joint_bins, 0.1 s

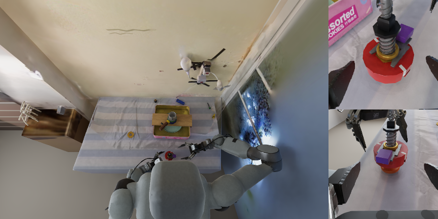R joints 6 29 -91 92 52 38 -46, 257 -74 74, -20 93 -32, 98 21 -1, 85. L joints -71 74 155 -128 14 11 43, 232 16 50, 47 -69 -55, -83 -55 -2, 89. Camera 36 25 1293, 43 1 -90, 0 -100 -1

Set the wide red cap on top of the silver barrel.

128 128 128 128 128 128 128 218 125 129 130 131 129 128 127 226
